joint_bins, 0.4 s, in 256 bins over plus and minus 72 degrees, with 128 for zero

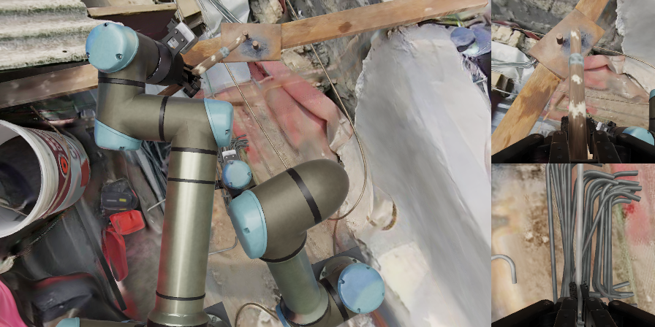R joints 97 -55 137 -178 -89 197, 405 -24 -21, 10 3 -99, -16 -99 -5, 6. L joints 63 -82 73 -96 -106 -137, 571 -11 539, 10 -36 -93, -95 -31 2, 22. Camera 172 21 1499, 18 -7 -98, -37 -93 0

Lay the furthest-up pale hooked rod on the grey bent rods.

128 136 126 122 128 128 1 128 128 128 128 128 128 0
